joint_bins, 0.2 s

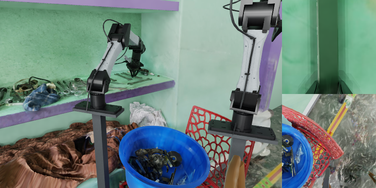R joints -14 78 98 -84 -7 -11, 274 -328 295, 45 1 -89, -2 -100 -2, 98. L joints 2 144 123 -49 -15 -54, 563 344 16, 32 26 -91, 83 -54 14, 18. Camera -714 -176 343, 89 32 -32, 34 -94 0

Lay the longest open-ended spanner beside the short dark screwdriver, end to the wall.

128 128 128 128 128 128 255 128 128 128 128 128 127 0
